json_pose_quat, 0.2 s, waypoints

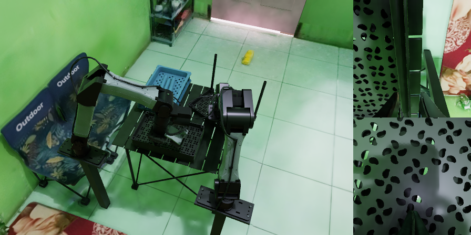R 406 -163 23, 48 17 -86, 34 -94 0, 0. L 120 10 95, 0 15 -99, -100 -5 0, 19. Camera -497 -318 1034, 61 25 -75, 37 -93 0
{"right": {"position": [0.406, -0.163, 0.023], "rotation": [0.045, -0.950, -0.168, -0.258], "gripper": 0.000}, "left": {"position": [0.120, 0.010, 0.095], "rotation": [0.053, -0.721, 0.689, 0.054], "gripper": 0.019}}

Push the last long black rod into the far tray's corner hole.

{"right": {"position": [0.400, -0.165, 0.017], "rotation": [0.044, -0.954, -0.167, -0.243]}, "left": {"position": [0.120, 0.010, 0.080], "rotation": [0.051, -0.723, 0.686, 0.056], "gripper": 0.018}}
